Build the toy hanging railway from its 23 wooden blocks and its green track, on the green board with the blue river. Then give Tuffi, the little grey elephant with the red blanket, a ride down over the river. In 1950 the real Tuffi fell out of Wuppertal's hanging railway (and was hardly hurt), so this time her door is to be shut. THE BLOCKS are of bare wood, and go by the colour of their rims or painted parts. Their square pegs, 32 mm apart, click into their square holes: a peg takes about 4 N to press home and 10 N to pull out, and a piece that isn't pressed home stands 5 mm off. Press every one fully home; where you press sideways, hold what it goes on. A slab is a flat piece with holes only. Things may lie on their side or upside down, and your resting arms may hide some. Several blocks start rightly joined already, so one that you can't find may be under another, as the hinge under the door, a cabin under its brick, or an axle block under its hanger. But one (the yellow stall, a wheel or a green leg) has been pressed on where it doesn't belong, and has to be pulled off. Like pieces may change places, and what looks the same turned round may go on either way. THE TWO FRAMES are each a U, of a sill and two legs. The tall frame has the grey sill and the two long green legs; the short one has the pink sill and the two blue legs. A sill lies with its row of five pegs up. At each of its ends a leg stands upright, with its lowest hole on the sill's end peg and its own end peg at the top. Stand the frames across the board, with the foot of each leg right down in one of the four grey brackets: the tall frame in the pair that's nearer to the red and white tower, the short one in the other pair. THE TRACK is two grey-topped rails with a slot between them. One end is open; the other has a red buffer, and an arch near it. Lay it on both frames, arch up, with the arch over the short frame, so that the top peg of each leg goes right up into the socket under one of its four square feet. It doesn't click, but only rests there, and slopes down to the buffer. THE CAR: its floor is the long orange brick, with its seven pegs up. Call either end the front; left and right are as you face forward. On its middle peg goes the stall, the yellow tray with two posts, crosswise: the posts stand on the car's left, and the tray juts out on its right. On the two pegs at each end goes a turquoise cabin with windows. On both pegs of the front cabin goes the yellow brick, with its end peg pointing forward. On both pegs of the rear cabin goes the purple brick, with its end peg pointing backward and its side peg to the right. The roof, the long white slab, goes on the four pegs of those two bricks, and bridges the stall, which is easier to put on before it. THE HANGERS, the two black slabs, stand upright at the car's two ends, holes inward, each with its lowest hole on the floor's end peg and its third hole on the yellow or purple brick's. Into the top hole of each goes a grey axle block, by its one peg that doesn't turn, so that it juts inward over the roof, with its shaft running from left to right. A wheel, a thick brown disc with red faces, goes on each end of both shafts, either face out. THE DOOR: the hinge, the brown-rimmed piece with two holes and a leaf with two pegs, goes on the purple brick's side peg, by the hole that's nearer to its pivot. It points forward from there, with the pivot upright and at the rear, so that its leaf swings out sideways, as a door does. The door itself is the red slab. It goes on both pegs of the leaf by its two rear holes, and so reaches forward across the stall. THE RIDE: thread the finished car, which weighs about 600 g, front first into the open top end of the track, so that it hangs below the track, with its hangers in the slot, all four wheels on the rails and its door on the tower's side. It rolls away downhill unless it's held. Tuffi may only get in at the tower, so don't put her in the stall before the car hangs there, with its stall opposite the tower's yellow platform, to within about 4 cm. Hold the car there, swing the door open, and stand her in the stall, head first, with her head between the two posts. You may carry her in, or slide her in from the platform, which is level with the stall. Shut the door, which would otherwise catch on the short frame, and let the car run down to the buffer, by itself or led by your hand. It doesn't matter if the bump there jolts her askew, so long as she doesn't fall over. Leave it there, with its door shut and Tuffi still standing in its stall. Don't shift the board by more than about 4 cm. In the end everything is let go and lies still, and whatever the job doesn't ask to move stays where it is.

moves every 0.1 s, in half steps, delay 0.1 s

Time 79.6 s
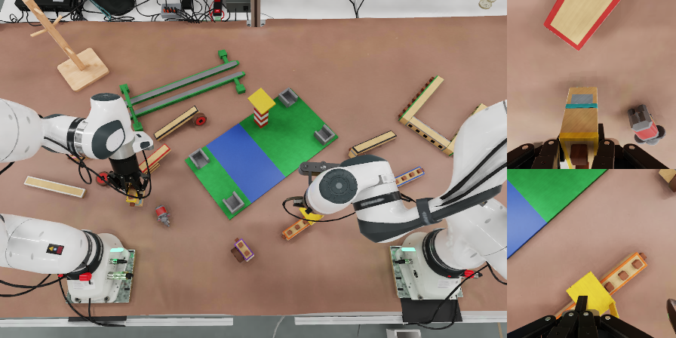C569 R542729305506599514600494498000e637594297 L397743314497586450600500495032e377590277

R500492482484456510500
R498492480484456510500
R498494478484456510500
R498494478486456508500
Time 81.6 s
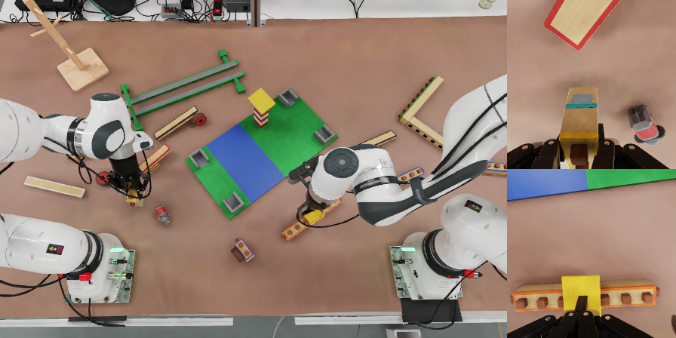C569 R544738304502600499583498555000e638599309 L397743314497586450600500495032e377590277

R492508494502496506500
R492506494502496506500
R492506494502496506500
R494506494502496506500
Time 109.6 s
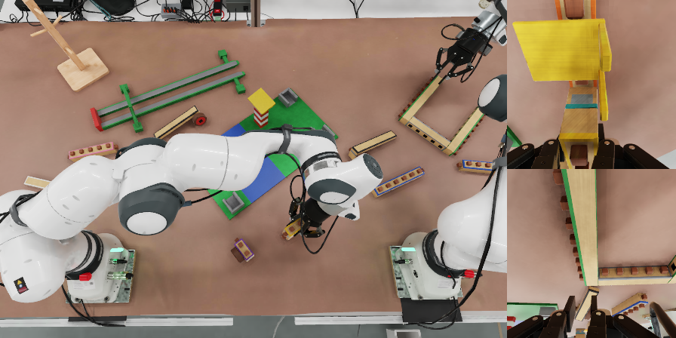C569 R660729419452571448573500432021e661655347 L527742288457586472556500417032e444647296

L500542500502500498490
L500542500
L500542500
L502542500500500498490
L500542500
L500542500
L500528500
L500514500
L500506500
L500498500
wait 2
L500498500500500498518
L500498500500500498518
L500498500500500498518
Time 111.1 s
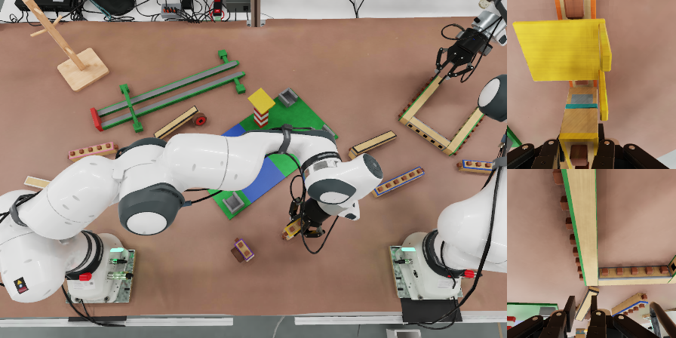C569 R660729419452571448573500432021e661655347 L528742288458586472556500417034e444647296

L496496500500500500513
L490494500
L490494500
L490494502
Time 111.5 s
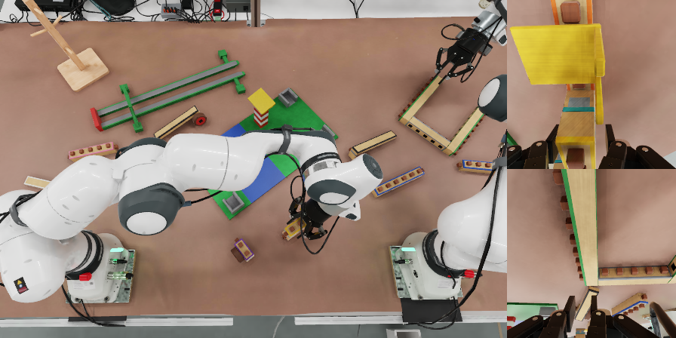C569 R660729419452571448573500432021e661655347 L528743288459587472556499417050e444646296

L492494502
L494496502
L496498500
hold
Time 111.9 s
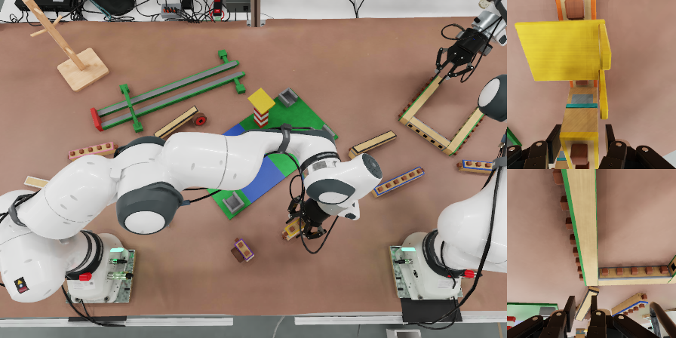C569 R660729419452571448573500432021e661655347 L527742288458586472556500417050e444645296

hold
hold
hold
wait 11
R500506500500500500540 L510482504
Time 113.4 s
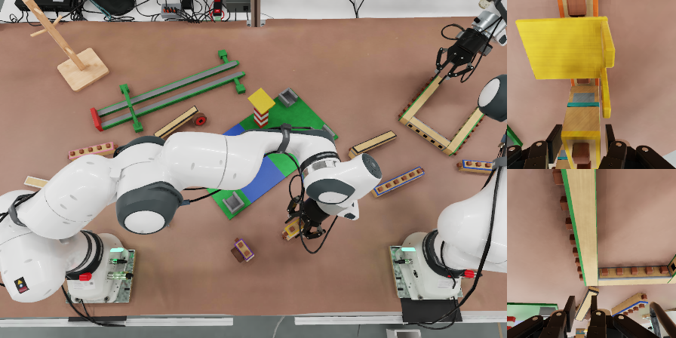C569 R660729419452571448573500432021e661655347 L527742288458586472556500417050e444645296

R500510500500500500540 L518466508
R500520500500500500538 L530442516
R500528500500500500526 L540428522
R500528500500500500513 L540442520500500498500
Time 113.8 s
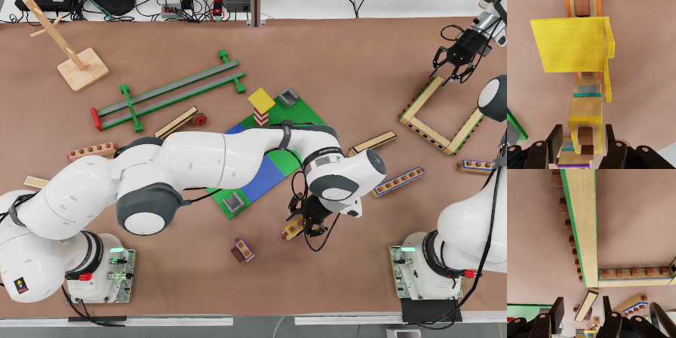C569 R660730419452571448573500432054e661656347 L528736290457586472556501417050e444646295

R498536500 L526450528512502490506
R498526500 L516478524512502490506
R498532500 L494472534524504486506
R498524500 L484474536526504488500
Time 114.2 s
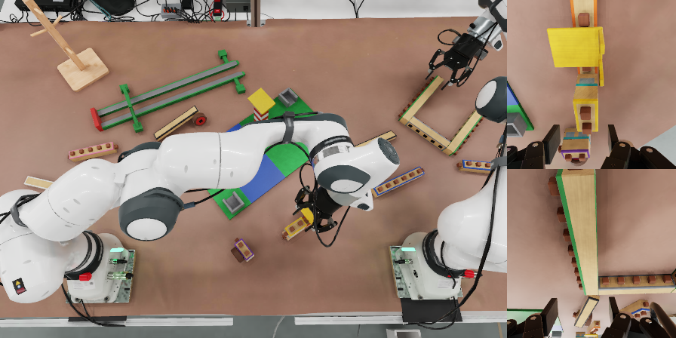C569 R660735419452570448573500432062e662658347 L532727291460588473556500417055e445645293

R498534500 L460468544536506484505
R498542500 L438466547546506482505
R498546500 L426472545552504477509
R498548500 L414476541554504475500
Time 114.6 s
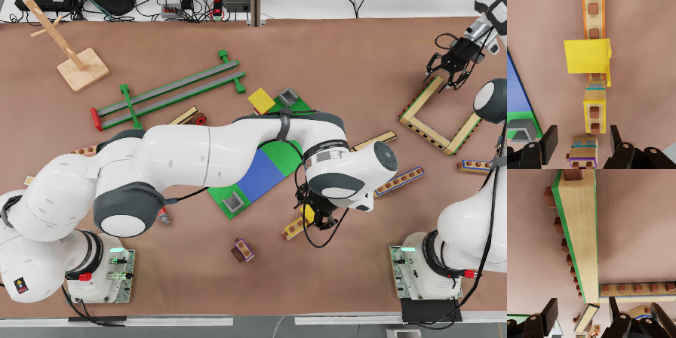C569 R660740419452570448573500432062e662660347 L532722295468594486554506416060e438632293

R496538500 L414482531554504471507
R498528502 L418488527552504467500
R498514502 L430494517548504464505
R498504504 L438494511546504460500
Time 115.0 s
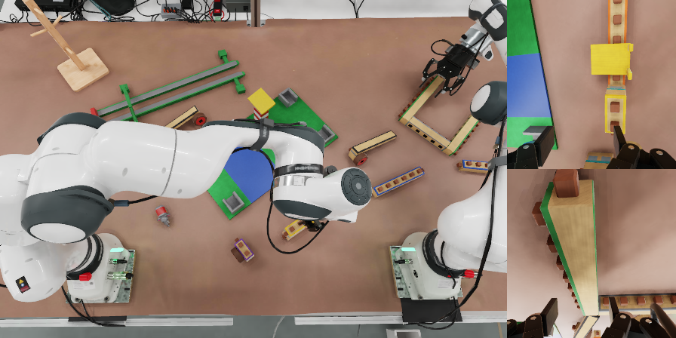C569 R660746418451570448573500432062e662663348 L525719297483598510555518418067e424612288

R498500504 L448488505542504458500
R498498504 L456480500540504456500
R498498504 L460466494538504454500
R498498504 L466452488536506452500
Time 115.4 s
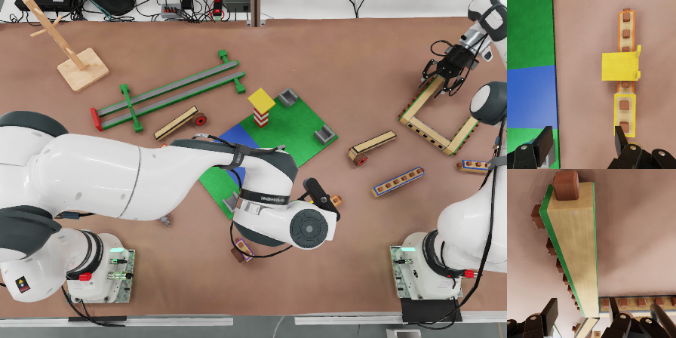C569 R660746419451570448573500432062e662663348 L521718297502596529558523421070e412601280

L462440484533506450500
L456430482529508448500
L434430491520508452500
L414430501512508454500
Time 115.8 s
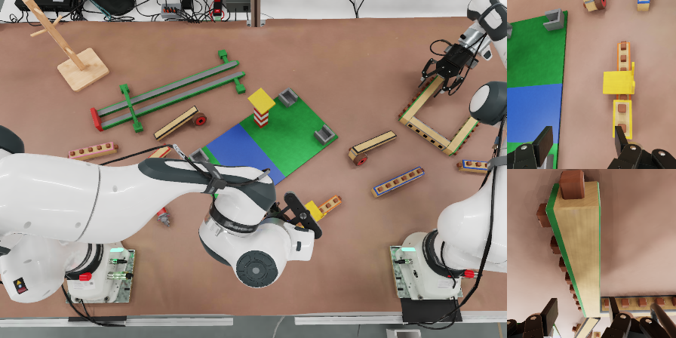C569 R659746419452570448573500432062e661663348 L518712293525587543561521423070e400595273

L412442509506506462500
L402460521498506472500
L402476529492506482500
L408488531490506488500
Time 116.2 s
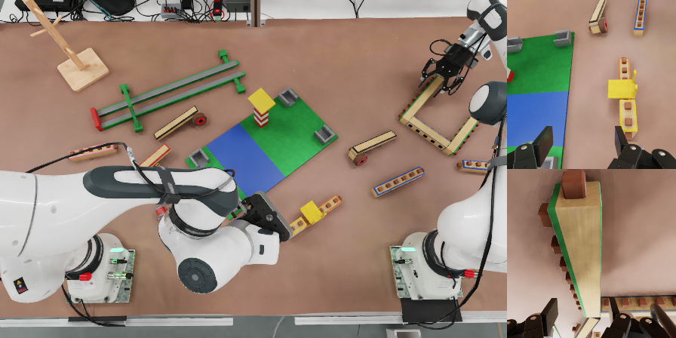C569 R659746419452570448574500432062e661663348 L508705294540580544562512422070e384590266

L430494525492506492500
L440496519492506494500
L450498511492506496500
L454498510492506498500
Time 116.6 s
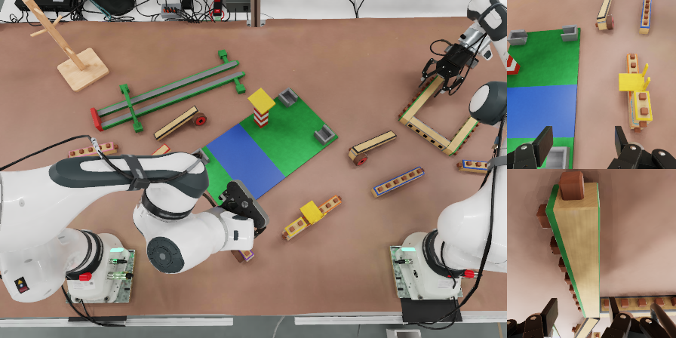C569 R660746419452571448574500432062e661663348 L498705298544580541561507421070e374589262

L458496510492506498500
L468494506494504496500
L472492502494504496500
L474492500496504496500
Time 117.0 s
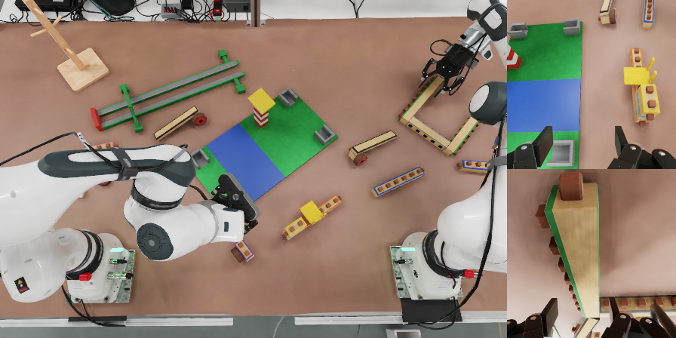C569 R660746419452571448573500432062e661663348 L493706301544582538561504421070e371589262

L474492500496506496500
L474492500496506496500
L474492500494506496500
L478490498496504496500
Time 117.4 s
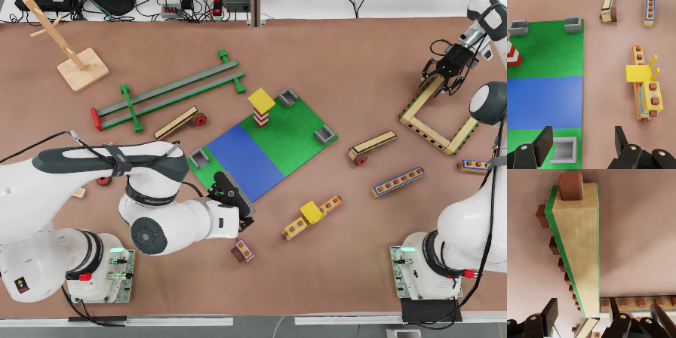C569 R660746419452571448573500432062e661663348 L491706302544582536560502420070e369589262

L484490494498504496500
L488488490
L492488488
L492490490
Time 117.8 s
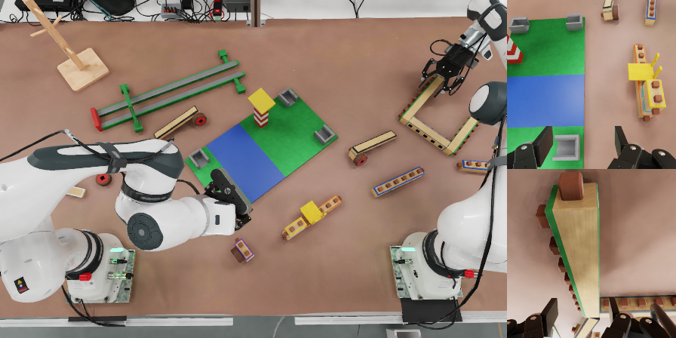C569 R660746419452571448574500432062e661663348 L489706302544583535560502420069e368589261

L492490490
L492492494
L494492496
L496494498
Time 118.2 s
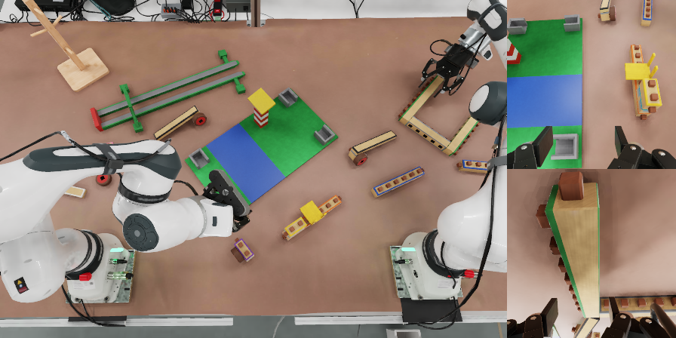C569 R660746419452571448574500432062e661663348 L489705301546582534559501419069e366590261

hold
hold
L502504500
L504504502
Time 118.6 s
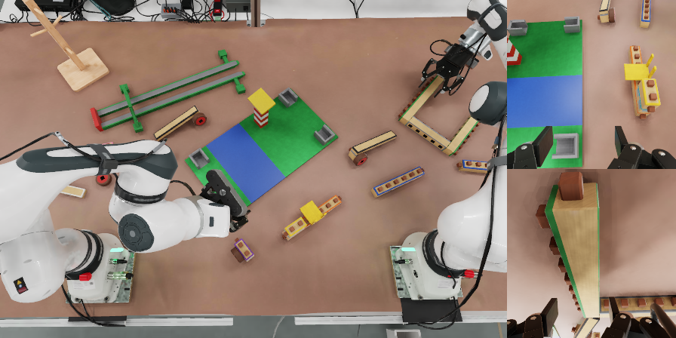C569 R660746419452571448574500432062e661663348 L488704301546582534559500419069e365590260

L504504502
L504504502
L504504502
L504504502
L504504502
R496504498 L504504502
R494506496 L504504502
R492510494 L504504502
R490514492 L504504502
R486516488 L504502502
R484516484 L504500502
R484514480 L504498502
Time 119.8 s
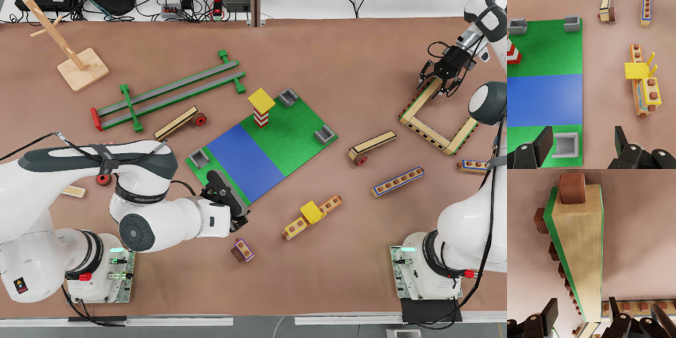C569 R659749419452571448573499432062e661663348 L488705301546582534559501419069e365590260

R482508478 L504498502
R484502476
R484500476
R486496476
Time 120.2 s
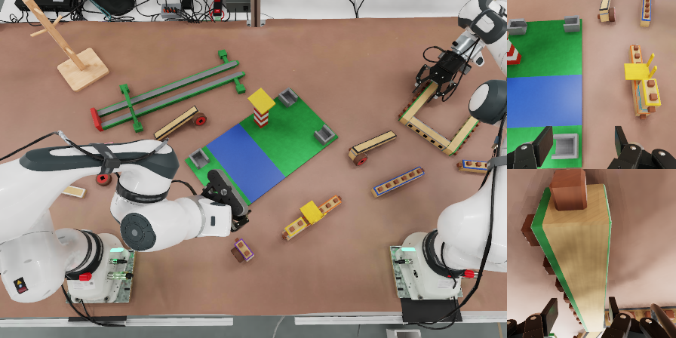C569 R657753418452571448573498432062e660661348 L489705301546582534559500419069e365590261

R486496476
R488496478
R488494478
R490492480
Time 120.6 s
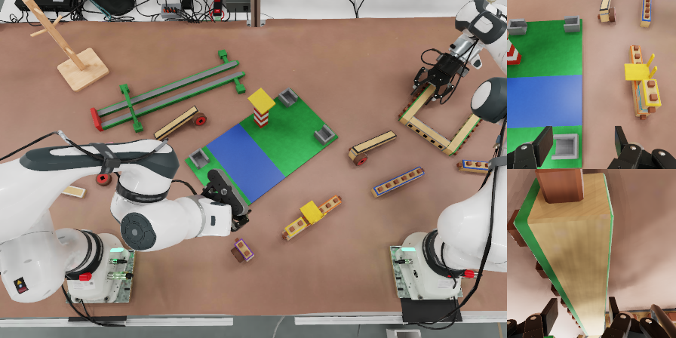C569 R656755416452570447573498431062e660659348 L489705301546582534559500419069e366590261

R490492482
R492490484504496504493
R492488486504496504493
R494486488504498504494
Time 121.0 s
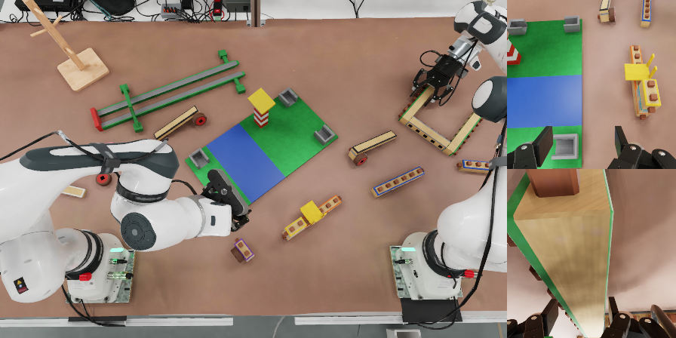C569 R655755415452570447573498432054e660657348 L489705301546582534559500419069e366590261

R494486488
R494486488
R494488486
R492494480
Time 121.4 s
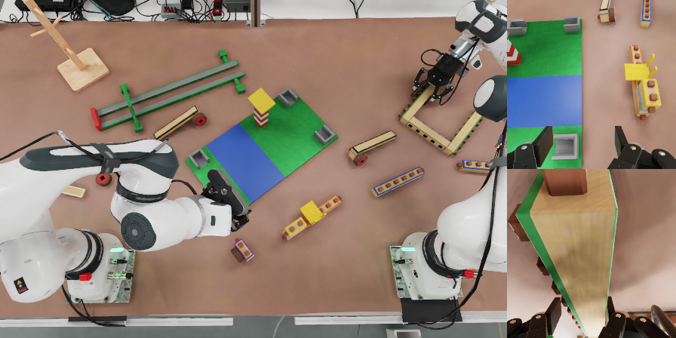C569 R655754416452572449573500432054e659655347 L489705301546582534559500419069e366590261

R492504478
R492512480
R494516486
R496512494496500500493
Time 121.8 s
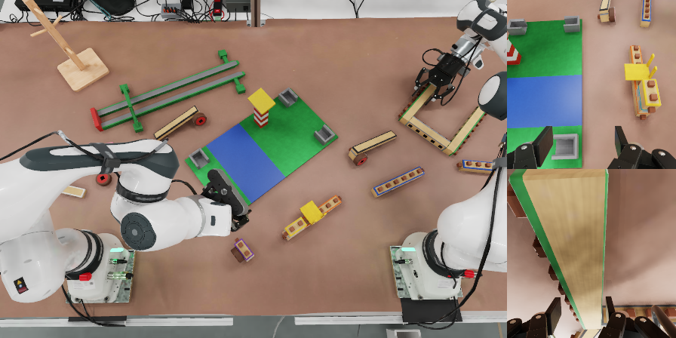C569 R655753414452571449573501432054e659652347 L489705301546582534559500419069e366590261

R498506502498500500493
R500502506500500500494
R502502508
R502502508
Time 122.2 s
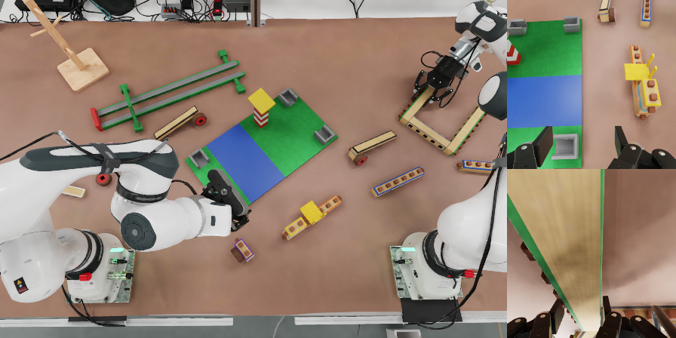C569 R654754413451570448573500432048e659652347 L489705301546582534559500419069e366590261

R502502508
R502502506
R502502506
R502504502
R500504500
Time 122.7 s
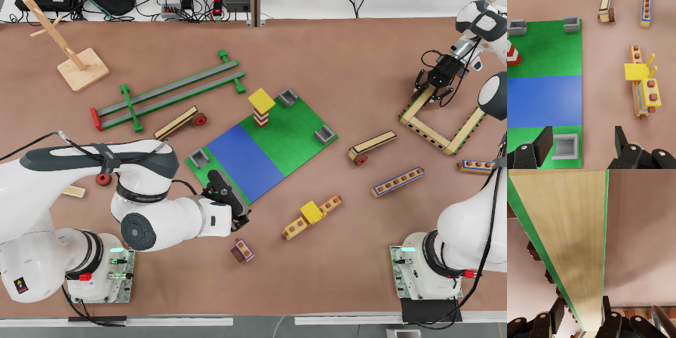C569 R654753414452571448573501432048e659652347 L489705301546582534559500419069e366590261

R500502498498500500492
R500500498498500500492
R500496498498500500492
R500496498
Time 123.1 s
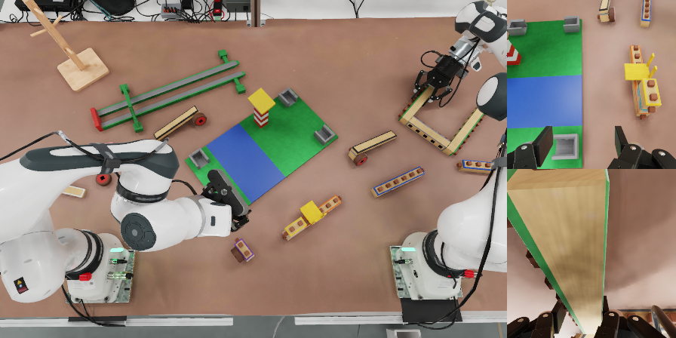C569 R654754414452571448574501432044e659653347 L489705301546582534559501419069e366590261

R500496498
R500496498
R500496498
R500496498
R500496498
R500496498
R500496498498500498460
R500496498
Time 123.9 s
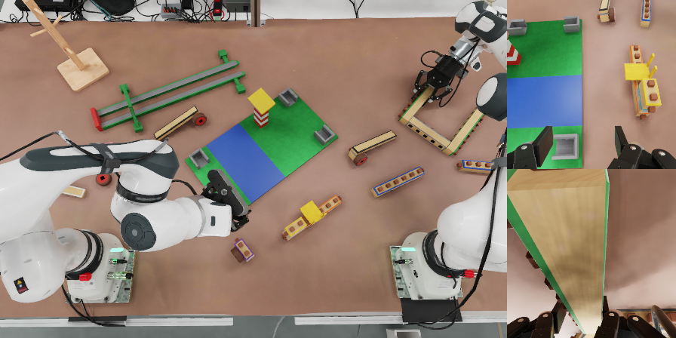C569 R654754414451570448573501432044e659653347 L489705301546582534559501419069e366590261

hold
hold
hold
hold
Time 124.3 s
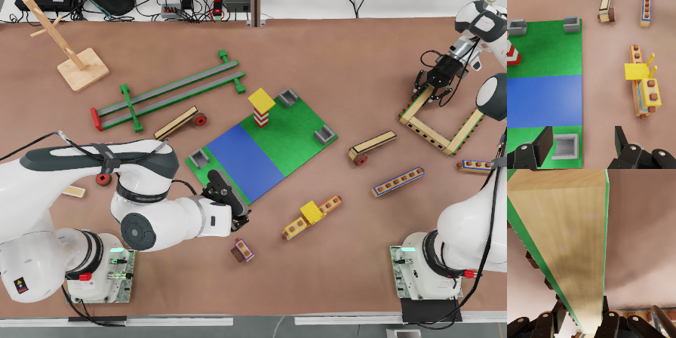C569 R654754414452570448573500432044e659653347 L489705301546582534559501419069e366590261

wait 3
R502498498
R502494498
R502488498
R502480498
R502470498
R502462498
R502460498
R502462498
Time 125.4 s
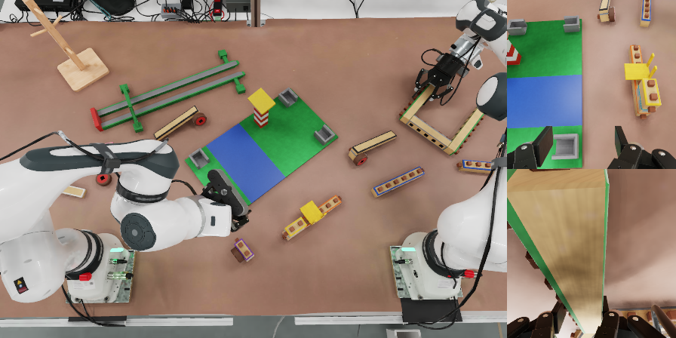C569 R654752414452570447574500432044e659653347 L489705301546582534559501419069e366590261

R502472496
R502480496
R500488494
R500490494
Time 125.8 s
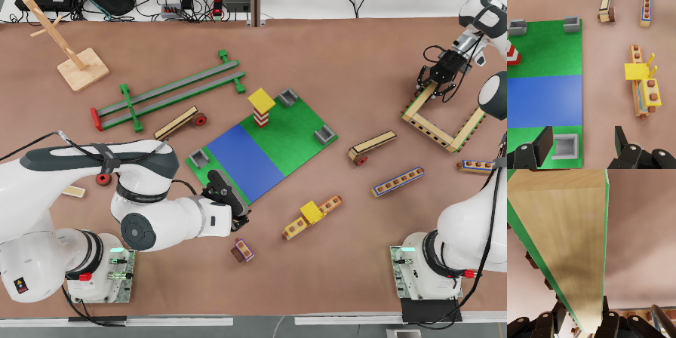C569 R654748414452570448574500432044e659651347 L489705301546582534559501419069e366590261

R500492494
R500492494
R500492494
R500492494
R500494494
R500496494
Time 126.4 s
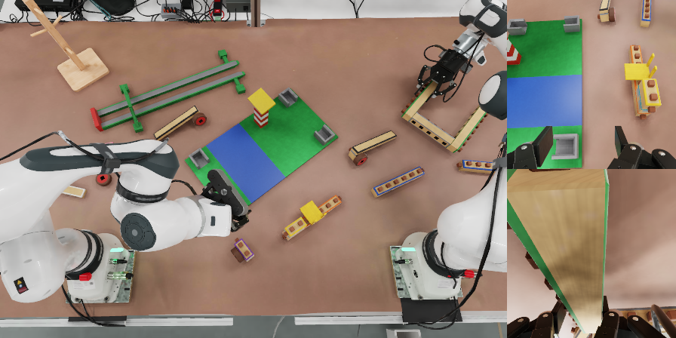C569 R654748414452570448574500432044e659650346 L489705301546582534559500419069e366590261

R500498494
R500502498
hold
R500504502
